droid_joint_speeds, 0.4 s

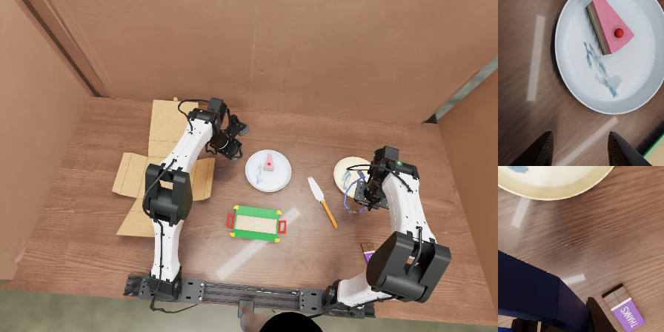R joints -14 99 78 -69 9 4, 305 -357 137, -1 -20 -98, -30 -93 20, 7. L joints -10 130 114 -66 26 23, 455 90 128, 5 -49 -87, -59 -72 37, 35. Camera 17 28 932, 44 2 -90, 8 -100 2

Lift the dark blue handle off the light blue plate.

[-0.44, 0.35, 0.24, -0.27, -0.12, -0.21, 1.00, -0.01, 0.06, 0.05, -0.02, -0.07, -0.48, 0.63]
